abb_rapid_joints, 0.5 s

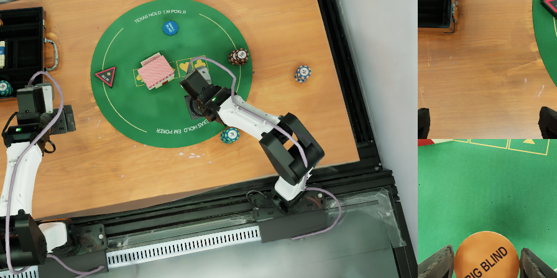R joints 34 95 56 -26 9 23, 321 -120 60, 40 10 -91, 17 -98 -3, 48. L joints -5 77 54 -39 -2 -2, 325 282 133, 47 -1 -88, -4 -100 -1, 81. Camera -138 -54 1417, 25 -5 -97, -18 -98 0
T_ROB_R: MoveAbsJ [33.9,95.3,55.5,-26.0,8.7,22.6], vmax, fine, tool0;
T_ROB_R: g_MoveTo 47.6;
T_ROB_L: MoveAbsJ [-4.8,76.6,54.0,-38.7,-1.6,-2.0], vmax, fine, tool0;
T_ROB_L: g_MoveTo 81.1;

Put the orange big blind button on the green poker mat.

T_ROB_R: MoveAbsJ [20.4,110.5,70.3,-28.7,13.9,32.0], vmax, fine, tool0;
T_ROB_R: g_MoveTo 35.8;
T_ROB_L: MoveAbsJ [-3.8,75.4,51.6,-36.9,-0.4,-0.3], vmax, fine, tool0;
T_ROB_L: g_MoveTo 81.5;
